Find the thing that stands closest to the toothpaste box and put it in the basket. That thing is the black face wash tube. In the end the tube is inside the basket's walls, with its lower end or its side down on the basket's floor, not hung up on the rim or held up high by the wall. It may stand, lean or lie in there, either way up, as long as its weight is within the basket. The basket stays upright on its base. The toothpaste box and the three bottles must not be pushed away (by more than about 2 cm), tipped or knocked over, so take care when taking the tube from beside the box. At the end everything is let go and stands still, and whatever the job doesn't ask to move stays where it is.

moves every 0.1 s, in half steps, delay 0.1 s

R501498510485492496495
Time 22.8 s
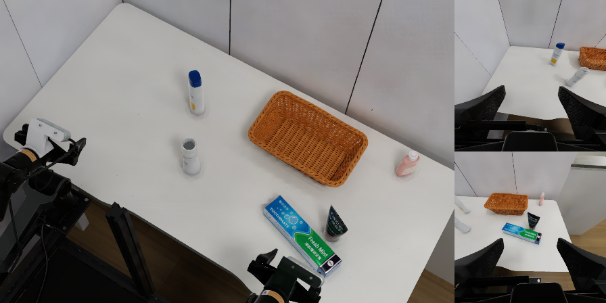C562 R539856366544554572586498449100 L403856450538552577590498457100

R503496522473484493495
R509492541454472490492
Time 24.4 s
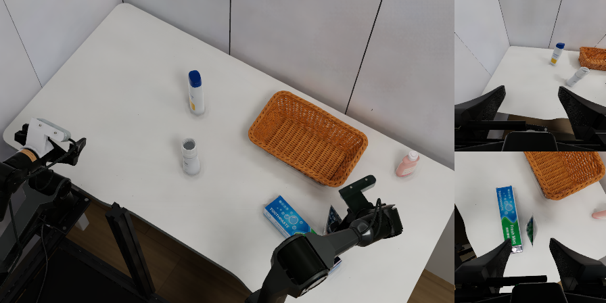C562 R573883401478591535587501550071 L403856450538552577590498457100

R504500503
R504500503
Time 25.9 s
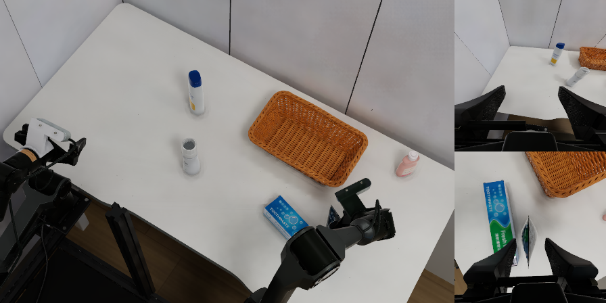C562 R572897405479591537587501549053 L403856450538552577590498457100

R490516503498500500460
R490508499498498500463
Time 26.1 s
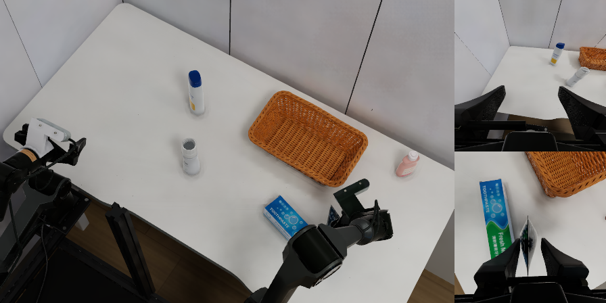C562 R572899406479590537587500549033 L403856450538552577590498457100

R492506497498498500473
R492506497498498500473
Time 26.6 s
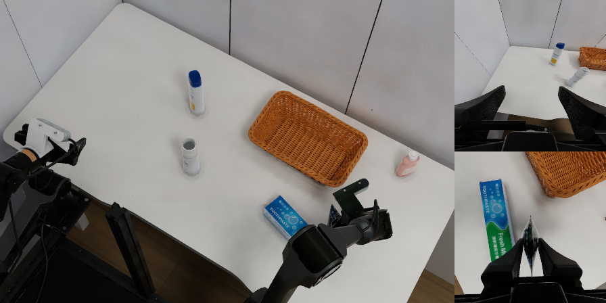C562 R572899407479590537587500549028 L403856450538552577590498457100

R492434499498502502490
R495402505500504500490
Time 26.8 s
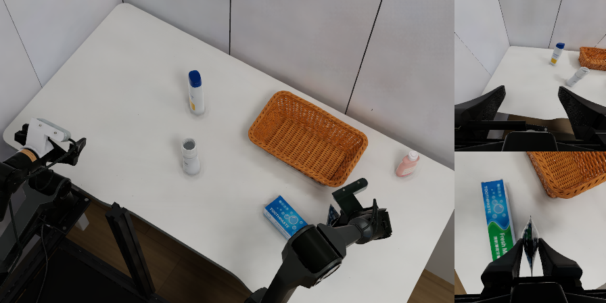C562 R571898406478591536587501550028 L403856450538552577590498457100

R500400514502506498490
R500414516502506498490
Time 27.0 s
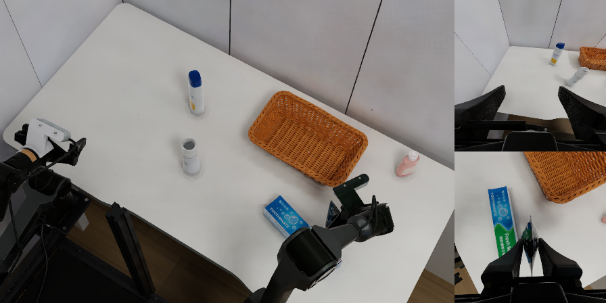C562 R570891407478591536587502548028 L403856450538552577590498457100

R499444510
R501464504
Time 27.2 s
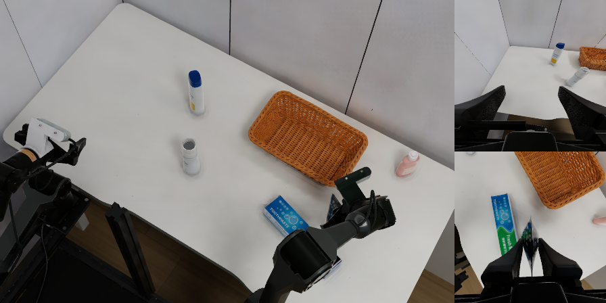C562 R570886408479591536588502547028 L403856450538552577590498457100

R502476500
R502478500
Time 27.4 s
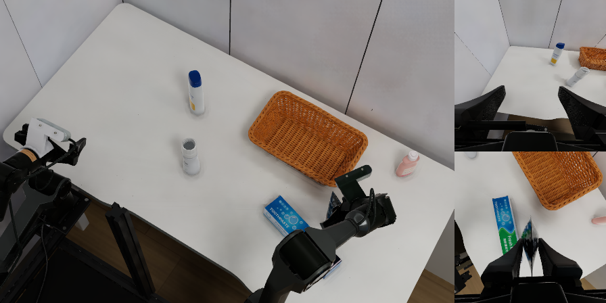C562 R570885409479591536589502546028 L403856450538552577590498457100

R504478501
R504480501
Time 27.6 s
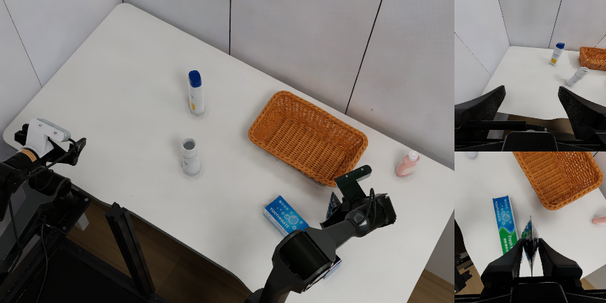C562 R570884408479591536589502546028 L403856450538552577590498457100

R502484502
R502490500
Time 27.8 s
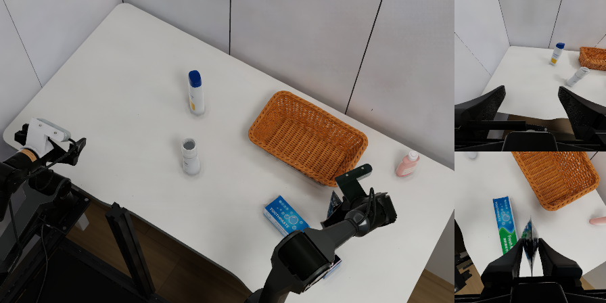C562 R570883409479591537588501547028 L403856450538552577590498457100

R500494500
hold
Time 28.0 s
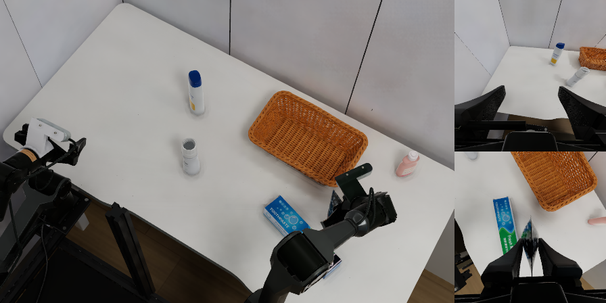C562 R570882409480591537588501547028 L403856450538552577590498457100

hold
hold
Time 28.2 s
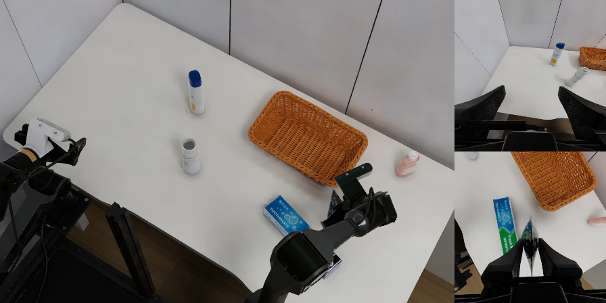C562 R570882409480591537588501547028 L403856450538552577590498457100

hold
R498476518500504500490
R495452535500508500490
R488436574500514500490
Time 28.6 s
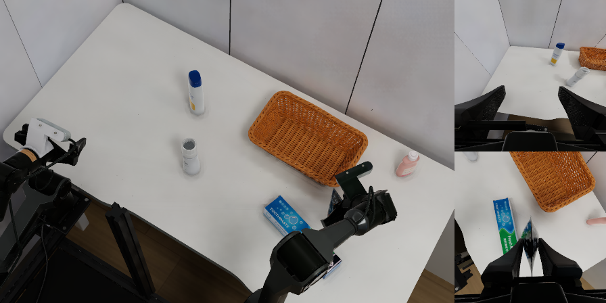C562 R570880410480591537589501546028 L403856450538552577590498457100

R481434603500518502490
R476452626498520502490
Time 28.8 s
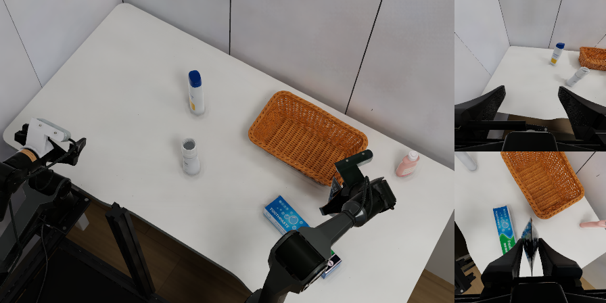C562 R569873417483591538590499543028 L403856450538552577590498457100

R474478637497522504490
R474502643497524504490
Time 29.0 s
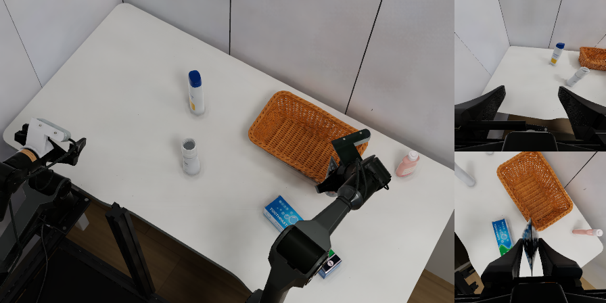C562 R567868428485590540592499538028 L403856450538552577590498457100

R477512644496526503490
R481524644498524502490
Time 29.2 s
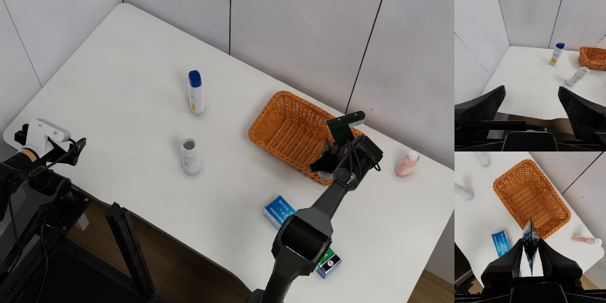C562 R564868440486591539594501533028 L403856450538552577590498457100

R483534645500524500490
R488570621500522500490
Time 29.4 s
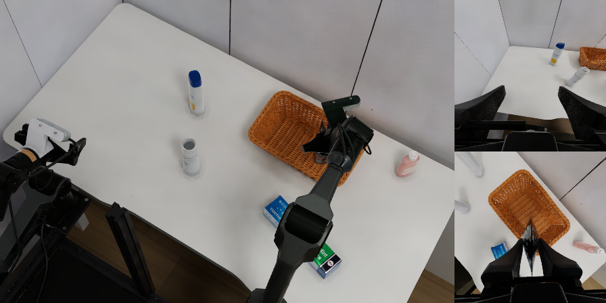C562 R562869452488591539596502527028 L403856450538552577590498457100

R493602598500520498490
R500610559502514498490
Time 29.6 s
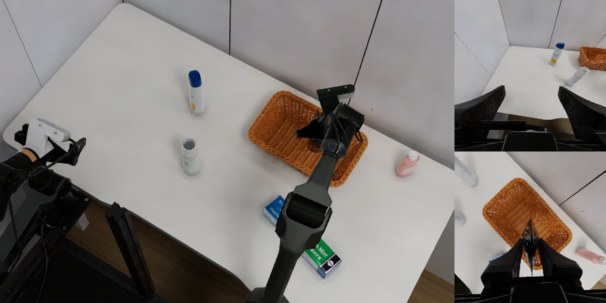C562 R560875461489592539598502522028 L403856450538552577590498457100

R506602533502508498490
R508576515
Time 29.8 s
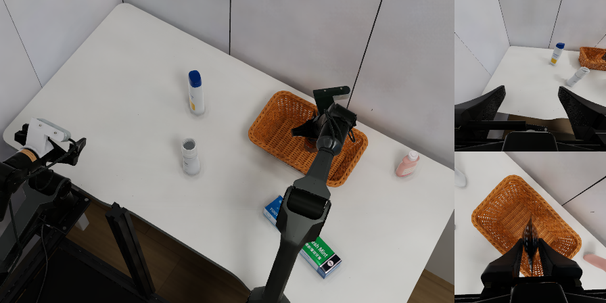C562 R560884465491592538598502518028 L403856450538552577590498457100

R507560509
R505544507
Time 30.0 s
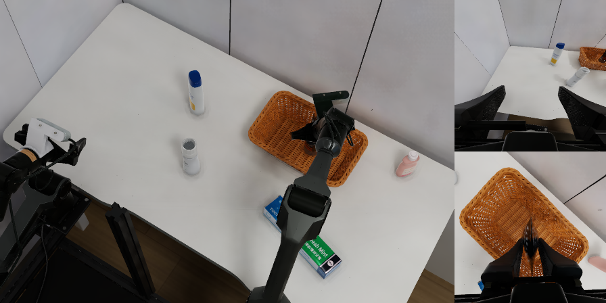C562 R560890466492592538598502517028 L403856450538552577590498457100

R503536506
R503526506504500499529
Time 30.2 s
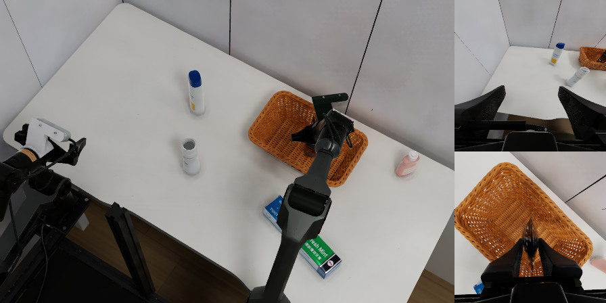C562 R560892466492592538598501517028 L403856450538552577590498457100

R503518504502500500529
R503514504502502500523
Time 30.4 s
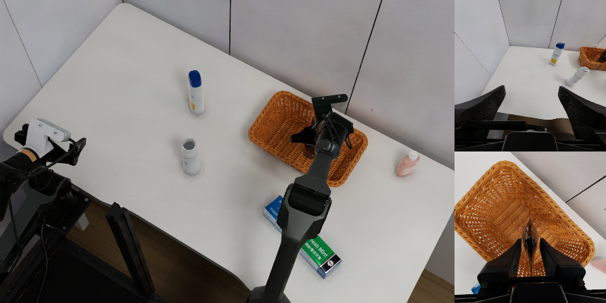C562 R560893467492592539598501517043 L403856450538552577590498457100

R502516500500502500505
R502516500
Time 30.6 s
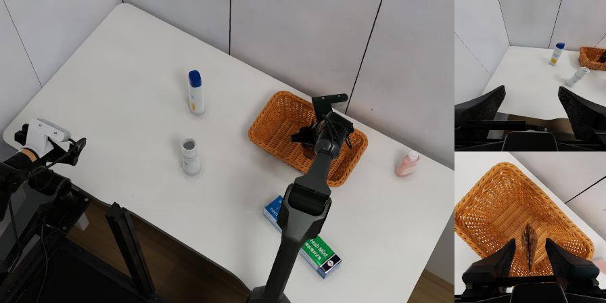C562 R560893467493591540598500517056 L403856450538552577590498457100

R500516500
R500514500
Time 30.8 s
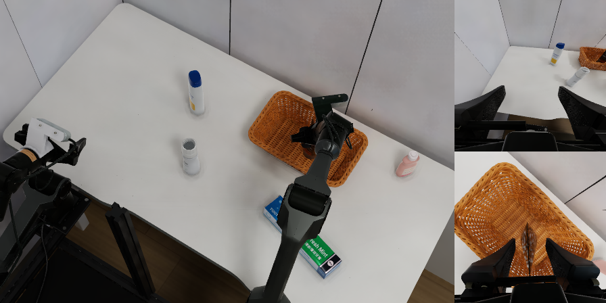C562 R561893467493591540599500517056 L403856450538552577590498457100

R500512500
R500510498
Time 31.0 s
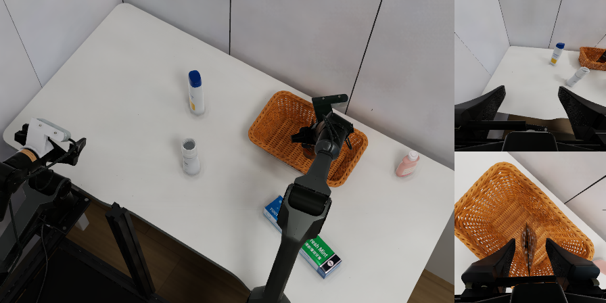C562 R561894467493591540599500517056 L403856450538552577590498457100

R500508498
hold
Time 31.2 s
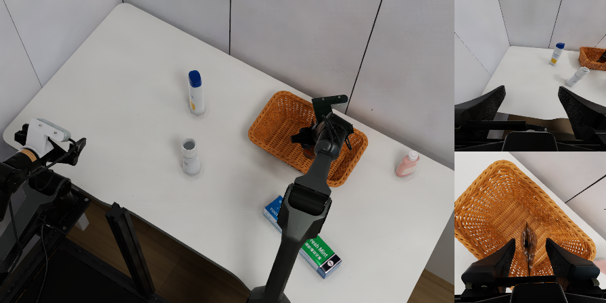C562 R561895467493591540599500517056 L403856450538552577590498457100

hold
hold
